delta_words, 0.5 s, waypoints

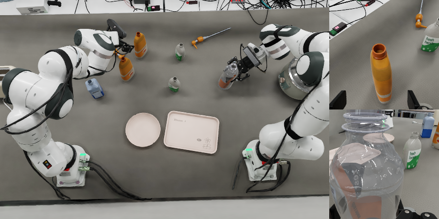R 367 1180 588, -80 40 -44, -49 -1 87, 73. L -204 1104 765, 51 73 45, 66 0 -75, 89. Camera 1301, 0 95 31, 100 0 0

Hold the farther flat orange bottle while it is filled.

R right 1 up 34 tipnear 1 close 41 L left 2 down 3 near 3 tipaway 0
